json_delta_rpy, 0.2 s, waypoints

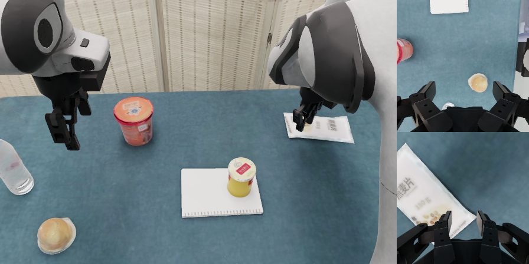R 601 -284 76, -2 -3 -100, -70 72 -1, 38. L 332 253 315, 0 -1 -100, -100 -3 0, 85. Camera -88 13 767, 68 2 -73, 3 -100 0

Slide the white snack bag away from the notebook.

{"right": {"position": {"x": 21.3, "y": -24.7, "z": -8.6}, "rotation": {"roll": 0.9, "pitch": 0.0, "yaw": 0.2}}}
